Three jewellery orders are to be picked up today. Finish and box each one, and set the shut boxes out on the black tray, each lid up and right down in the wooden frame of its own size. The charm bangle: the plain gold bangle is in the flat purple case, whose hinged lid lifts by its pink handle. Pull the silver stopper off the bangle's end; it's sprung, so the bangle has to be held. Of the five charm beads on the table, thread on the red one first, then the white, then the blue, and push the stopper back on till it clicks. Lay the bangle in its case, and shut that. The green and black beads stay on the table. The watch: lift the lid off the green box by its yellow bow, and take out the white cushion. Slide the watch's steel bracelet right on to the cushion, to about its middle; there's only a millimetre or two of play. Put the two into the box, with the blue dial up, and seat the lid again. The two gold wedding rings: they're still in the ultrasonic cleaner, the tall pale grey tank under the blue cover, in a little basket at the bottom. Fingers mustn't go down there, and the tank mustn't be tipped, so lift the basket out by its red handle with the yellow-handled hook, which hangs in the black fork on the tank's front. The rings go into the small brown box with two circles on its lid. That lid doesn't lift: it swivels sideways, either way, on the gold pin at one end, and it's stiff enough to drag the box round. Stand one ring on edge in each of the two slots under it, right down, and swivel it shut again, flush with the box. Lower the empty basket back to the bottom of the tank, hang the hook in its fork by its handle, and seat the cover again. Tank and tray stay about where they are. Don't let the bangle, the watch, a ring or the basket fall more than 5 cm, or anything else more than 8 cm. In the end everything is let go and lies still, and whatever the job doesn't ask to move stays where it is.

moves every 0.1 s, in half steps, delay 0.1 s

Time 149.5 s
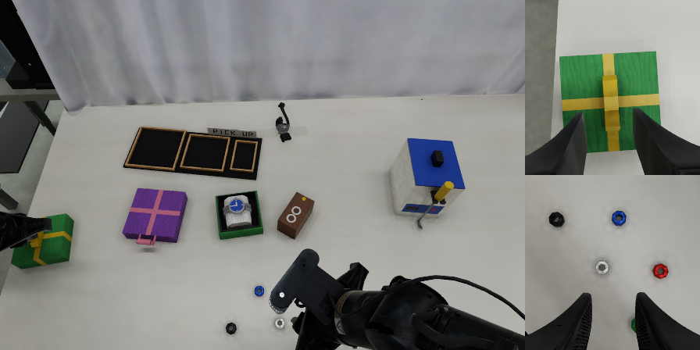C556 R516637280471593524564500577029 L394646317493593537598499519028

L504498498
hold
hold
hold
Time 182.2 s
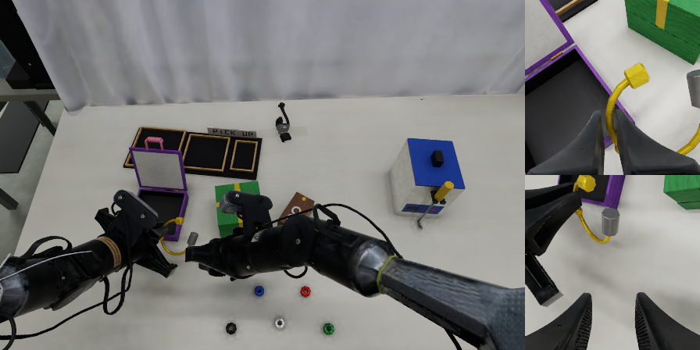C556 R479641302438576518578561515029 L457650321541566563573518434005

R490494505 L543474478529548480496
R492496504 L527476483521532483496
R492496504 L523478483517526483496
R494496504 L517478485513520487496
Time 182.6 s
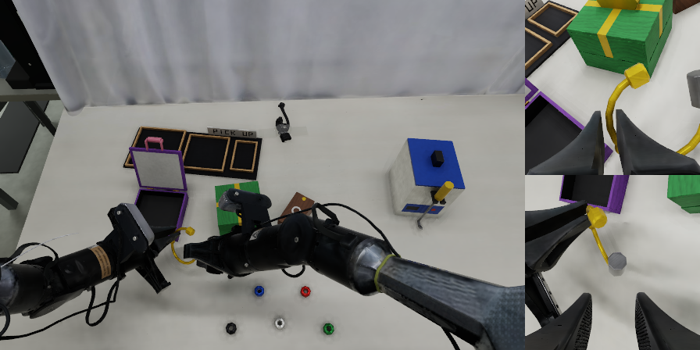C556 R478640303437576518578561514029 L461648318559555559559521422005

R496498500 L513480489511514489496
L510482493508508492496
L508482498506504492496
L508482498506504494496
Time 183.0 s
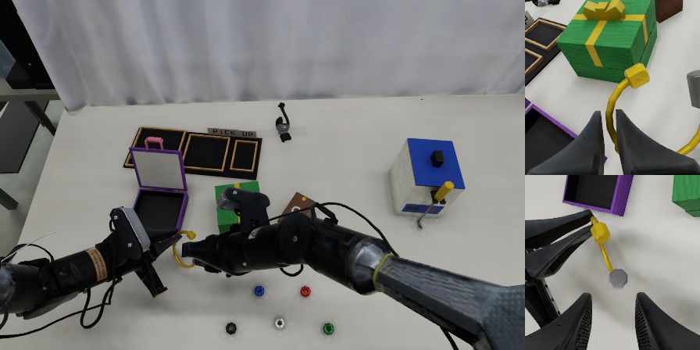C556 R477640303437575518577562515029 L462648317564552557554522419005

L508484498506502494496
L506486500504502494496
L504490500
L500494500
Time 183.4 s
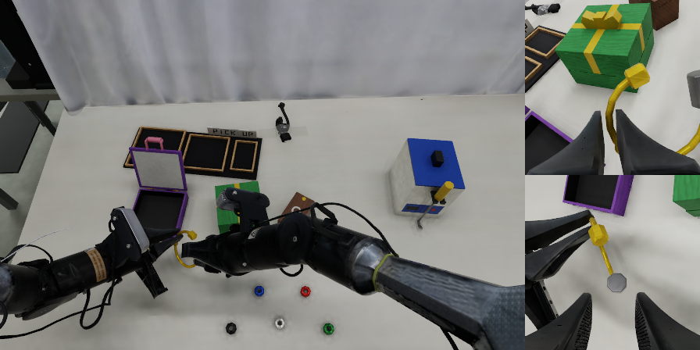C556 R477640303437575518577562515029 L463646316566549557553522418005

L500496500
hold
hold
hold
R489514511488496495500
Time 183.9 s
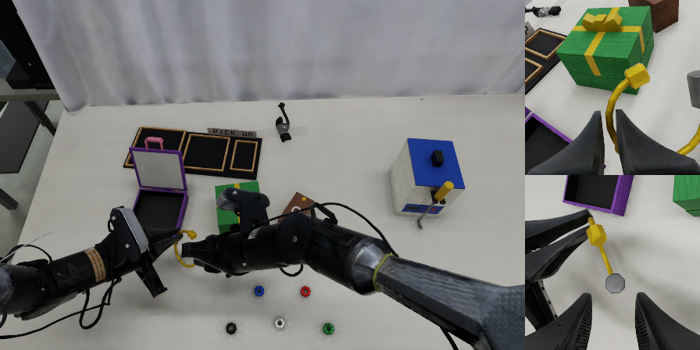C556 R477640303437575518577562515029 L463646316567548557554522418005

R477528521476492491500
R473536515476492491500
R480538505484496493500
R490524501492498496500
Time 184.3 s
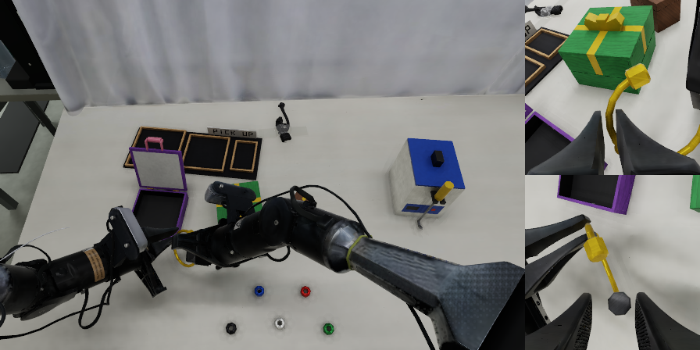C556 R473645305438578508579561512029 L463646317566548557554522419005

R498510500
hold
hold
hold
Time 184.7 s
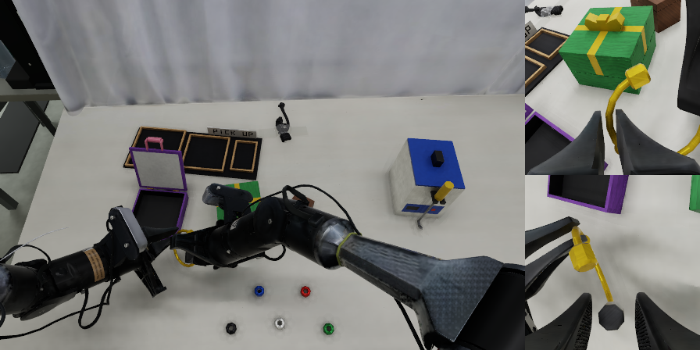C556 R472646306439579508579560511029 L463646317566548557554522419005

hold
hold
hold
R500500500500500500495
R500500500502500500495
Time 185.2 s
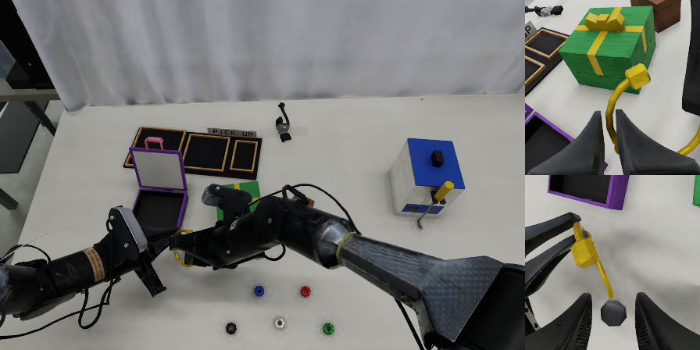C556 R472646305439579506579561511028 L463646317566548557554522419005

R500500500502500500494
R500500502502500500494
R502500502502500500494
R500500502500500500494
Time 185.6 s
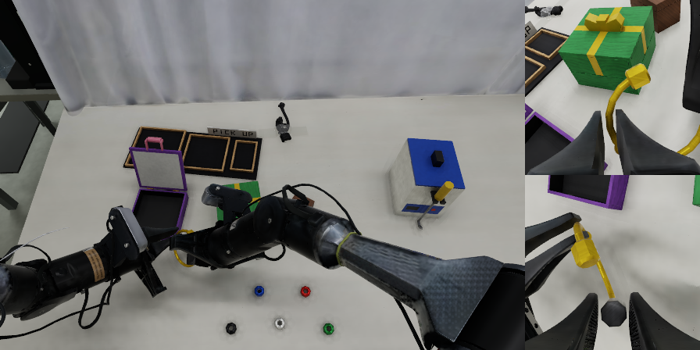C556 R472646305439579506579561511020 L463646316566548557554522419005

R500500502500500500494
R500500500502500500494
R500500500500500500494
R500500500500502500495
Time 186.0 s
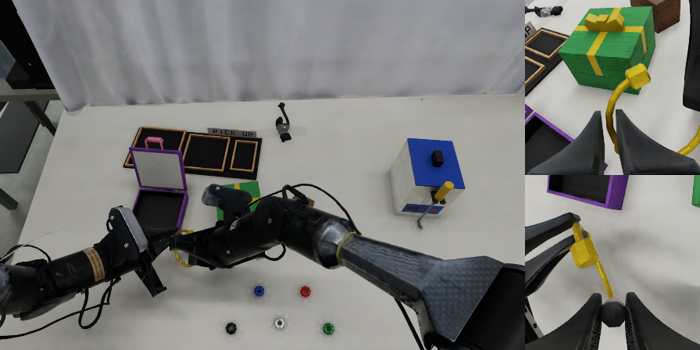C556 R472646305439579506579560511015 L463646316566548557554522419005

R500500502500502500495
R500498502500502500507
hold
hold
